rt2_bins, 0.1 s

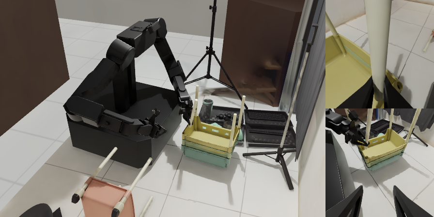R 395 -298 379, 41 77 -49, 88 -47 -1, 48. L 463 -30 255, 55 -71 -44, -79 -62 2, 14. Base. Camera 946 -1484 1403, -34 75 -56, 91 42 0

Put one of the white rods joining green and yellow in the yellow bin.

0 128 128 128 128 128 128 130 130 131 127 136 133 139 255 128 128 128
